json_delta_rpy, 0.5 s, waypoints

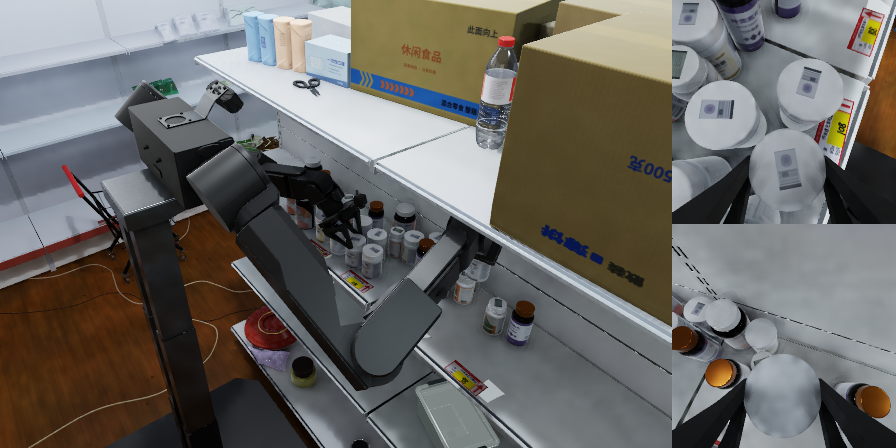R 483 -392 196, 66 23 -72, 33 -95 0, 52. L 377 -75 81, 26 -57 -78, -91 -41 0, 52. Camera -298 -921 870, 49 67 -56, 81 -59 0

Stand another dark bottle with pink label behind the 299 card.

{"right": {"position": {"x": -62.2, "y": 47.1, "z": -29.2}, "rotation": {"roll": -0.6, "pitch": 2.8, "yaw": 6.4}, "grip": 0.12}, "left": {"position": {"x": 0.0, "y": 0.5, "z": 8.8}, "rotation": {"roll": -0.1, "pitch": -0.2, "yaw": -0.1}, "grip": 0.68}}
